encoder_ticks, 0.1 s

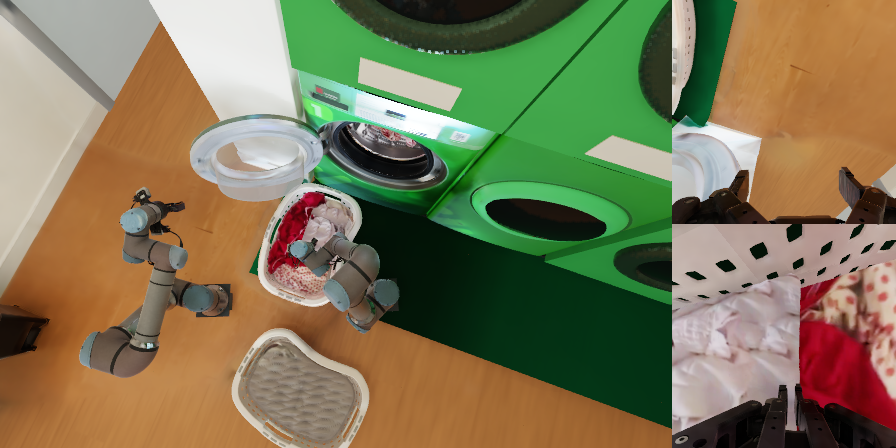R joints 134 -71 135 -155 -102 -10, 249 -73 161, 17 -13 -98, -79 58 -21, 9. L joints 73 -126 112 -103 -82 -16, 375 480 614, 47 0 -88, -2 100 -1, 87. Camera -100 -190 2087, 24 -1 -97, -3 -100 0
3570,1235,3580,287,891,1938,9,2874,617,3327,876,1117,1867,87

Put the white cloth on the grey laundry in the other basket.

3571,1231,3580,290,890,1939,0,2874,617,3327,876,1117,1867,87
